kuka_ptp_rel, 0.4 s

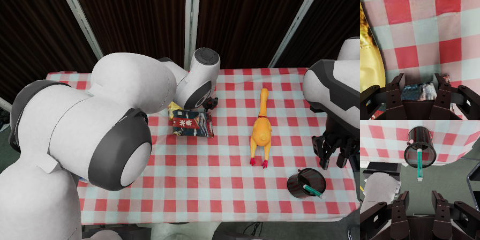R joints 21 -8 -37 -136 -19 91 -61, 283 -406 236, -64 -10 -76, 15 -99 0, 38. L joints -20 34 -9 -114 10 146 -75, 531 -40 30, 0 2 -100, -10 -99 -2, 48. Camera 108 -2 899, 39 3 -92, 5 -100 -1

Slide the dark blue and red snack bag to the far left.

R: GRIP(38.2)
L: PTP_REL {A1 1.25, A2 -3.42, A3 -2.82, A4 -7.04, A5 2.49, A6 3.38, A7 12.66}
L: GRIP(48.0)
